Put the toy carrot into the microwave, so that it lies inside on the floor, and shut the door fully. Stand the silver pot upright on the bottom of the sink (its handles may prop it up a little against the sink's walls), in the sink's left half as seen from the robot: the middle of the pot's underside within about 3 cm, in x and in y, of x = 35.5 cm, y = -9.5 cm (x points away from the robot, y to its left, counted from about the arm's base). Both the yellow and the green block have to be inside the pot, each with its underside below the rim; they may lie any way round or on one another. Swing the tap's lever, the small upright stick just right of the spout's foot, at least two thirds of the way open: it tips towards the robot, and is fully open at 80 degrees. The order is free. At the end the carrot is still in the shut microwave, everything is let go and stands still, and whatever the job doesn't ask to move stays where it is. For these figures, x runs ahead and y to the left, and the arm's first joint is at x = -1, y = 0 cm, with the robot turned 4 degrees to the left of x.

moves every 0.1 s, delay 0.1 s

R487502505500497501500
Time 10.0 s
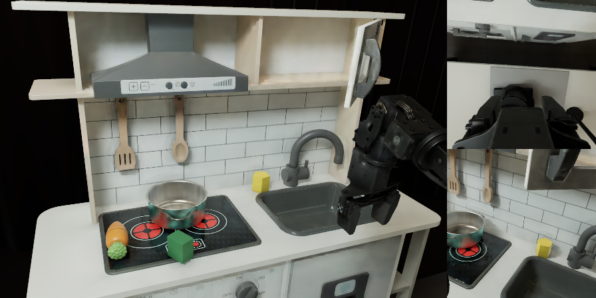C522 R555571365499600509409503459050

R475502510501494501500
R460504514501490502500
R451505517501488502500
R446505516501486502500
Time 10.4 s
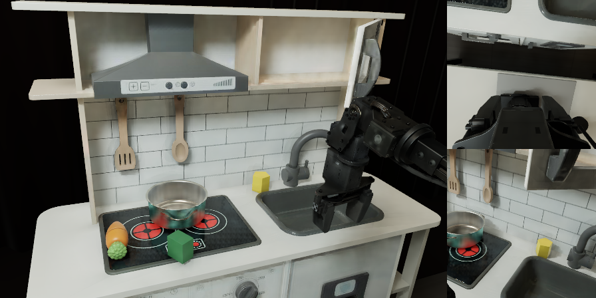C522 R545573368497600509412501453050

R444507515501487502500
R444508514501488501500
R444508514501488501500
R443510513501489501500
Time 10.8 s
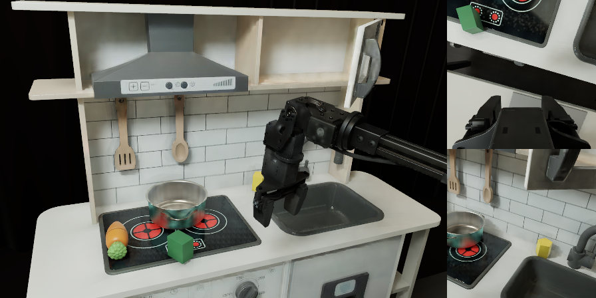C522 R524576375493599509421500439050

R443512512501490501500
R444514512501489501500
R445517511501489501500
R453520509501491501500
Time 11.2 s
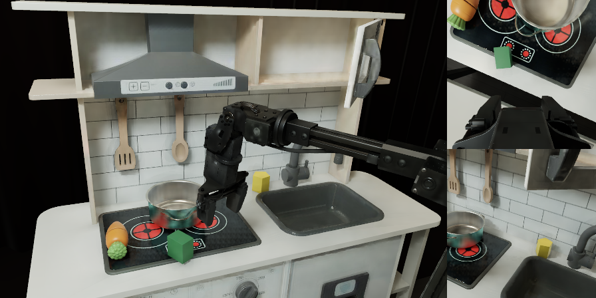C522 R502580381489599510430499429050

R461521507501492500500
R475518504501495500500
R486516501
R493508500
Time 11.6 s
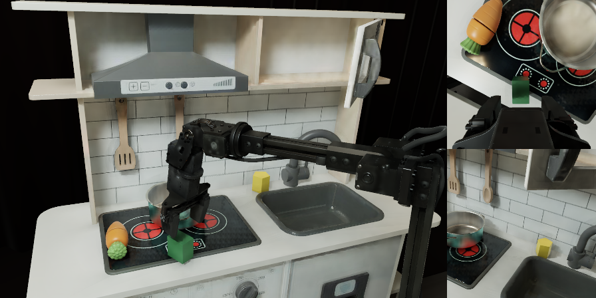C522 R490588384488599509435499424050

R497502499
hold
R498500499
hold
R498500499
R498500499
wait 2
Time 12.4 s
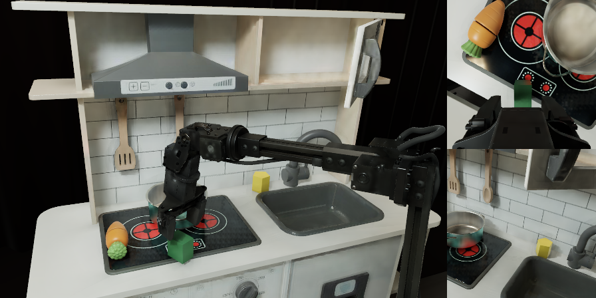C522 R489589384488599510436499423050

hold
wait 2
R500508501
R501515501
R502518500
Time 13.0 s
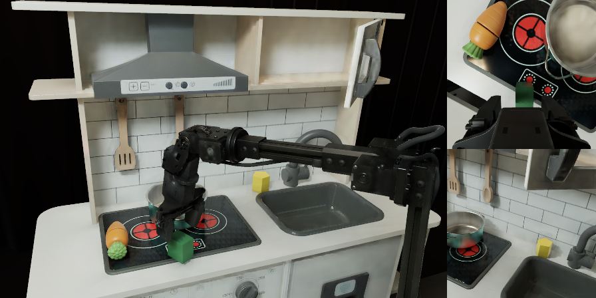C522 R488591384487599510436499423050

R501517500
R501515501
R502513501499501499500
R502507501499501500460
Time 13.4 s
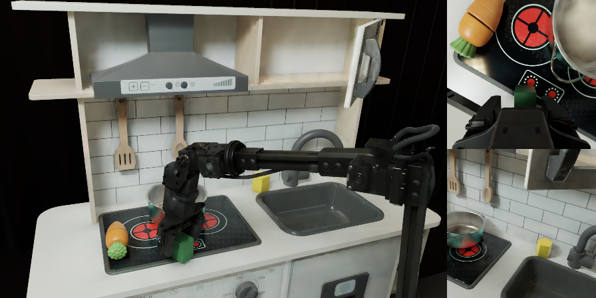C522 R488598383487599510436499423050

R501503501500501500460
R500500501500501500464
R501500501500501500475
R501500501500500500475
